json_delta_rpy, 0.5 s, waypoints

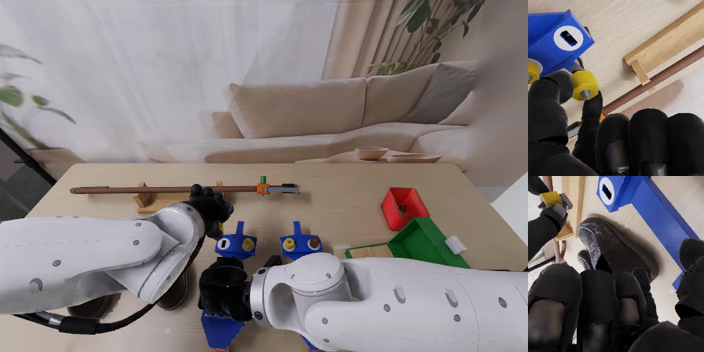R 326 78 122, 29 8 -95, -14 -98 -13, 38, tips -19 -126 203, 2 -176 207, -4 -124 119, -5 -129 104, 21 -117 96. L 444 96 155, -1 -28 -96, 100 3 -1, 19, tips -13 143 202, 7 164 190, -4 128 108, 4 136 94, 15 128 80. Camera 161 -10 622, 70 1 -72, 0 -100 -1

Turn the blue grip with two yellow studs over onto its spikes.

{"right": {"position": {"x": -1.3, "y": -5.0, "z": -7.4}, "rotation": {"roll": 2.2, "pitch": 4.9, "yaw": 0.0}, "grip": 0.50, "thumb": {"thumb_x": -1.3, "thumb_y": 1.2, "thumb_z": 0.3}, "index": {"index_x": -1.1, "index_y": -1.6, "index_z": 0.7}, "middle": {"middle_x": 0.1, "middle_y": 0.0, "middle_z": 0.1}, "ring": {"ring_x": 0.1, "ring_y": 0.1, "ring_z": 0.0}, "little": {"little_x": 0.0, "little_y": 0.0, "little_z": 0.1}}, "left": {"position": {"x": -3.0, "y": -1.4, "z": -22.7}, "rotation": {"roll": 0.4, "pitch": -1.5, "yaw": 0.5}, "grip": 0.00, "thumb": {"thumb_x": -0.4, "thumb_y": -0.3, "thumb_z": 0.1}, "index": {"index_x": -0.1, "index_y": 0.1, "index_z": 0.1}, "little": {"little_x": 0.1, "little_y": -0.1, "little_z": 0.1}}}
